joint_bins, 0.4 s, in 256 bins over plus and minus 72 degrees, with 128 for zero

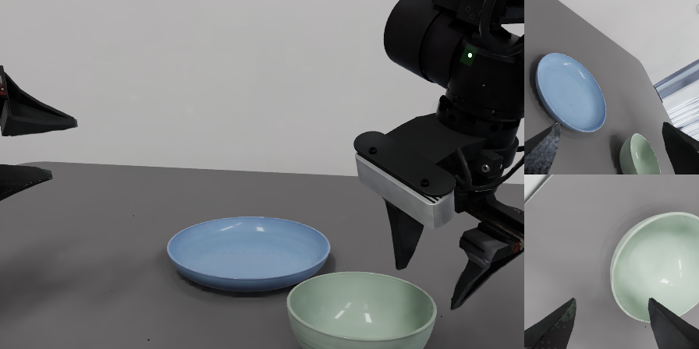R joints 37 67 52 -60 -3 -97, 186 -161 114, 16 15 -98, 69 69 22, 56. L joints 8 53 18 17 55 -37, 281 200 178, 67 -71 -21, -34 -54 77, 76. Camera -331 -111 344, 95 16 -28, 16 -99 0

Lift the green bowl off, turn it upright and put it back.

128 128 129 126 128 128 169 128 128 128 128 128 128 216
